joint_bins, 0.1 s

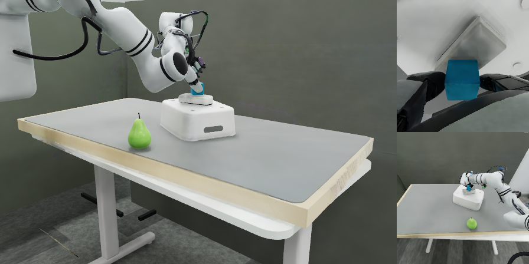R joints 44 -66 -106 86 40 -59 -51, 548 35 149, 21 -28 -94, 79 61 0, 37, tips -11 36 155, -11 99 162, -17 65 85, -34 67 76, -52 69 66. Camera -564 -546 347, 85 44 -28, 46 -89 0

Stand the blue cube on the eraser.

128 128 128 128 128 128 128 0 128 128 128 128 128 128 128 128 128 128 128 128 128 128 128
